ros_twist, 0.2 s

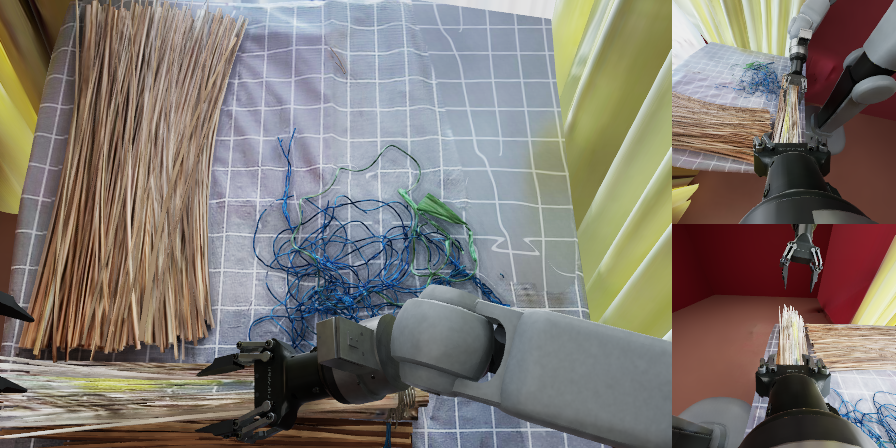R 333 210 73, -6 84 -54, 100 7 0, 59. L 350 374 180, -4 -58 -81, -98 -13 14, 76. Camera 98 59 995, 44 1 -90, 3 -100 0

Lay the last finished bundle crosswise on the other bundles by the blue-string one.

right_twist: {linear: {x: 0.004, y: 0.000, z: 0.009}, angular: {x: 0.01, y: -0.01, z: -0.01}}
right_gripper: {position: 0.060}
left_twist: {linear: {x: 0.000, y: 0.000, z: 0.000}, angular: {x: 0.00, y: 0.00, z: 0.00}}
left_gripper: {position: 0.076}
